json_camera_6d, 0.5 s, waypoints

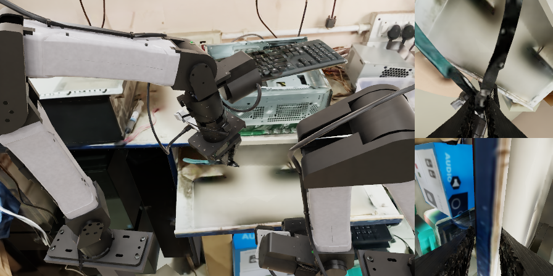R 205 218 697, 4 -7 100, -8 -99 -7, 28. L 41 43 613, 27 63 73, 73 -63 28, 15. Camera 549, -8 -74 -67
{"right": {"position": [0.205, 0.218, 0.697], "rotation": [-0.996, 0.079, 0.046, -0.082, -0.995, -0.065], "gripper": 0.028}, "left": {"position": [0.041, 0.043, 0.613], "rotation": [-0.634, -0.452, 0.627, 0.726, -0.627, 0.282], "gripper": 0.015}}

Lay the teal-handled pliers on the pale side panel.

{"right": {"position": [0.206, 0.217, 0.694], "rotation": [-0.996, 0.079, 0.046, -0.082, -0.994, -0.065], "gripper": 0.000}, "left": {"position": [-0.064, -0.062, 0.573], "rotation": [-0.799, -0.338, 0.497, 0.510, -0.819, 0.264], "gripper": 0.000}}
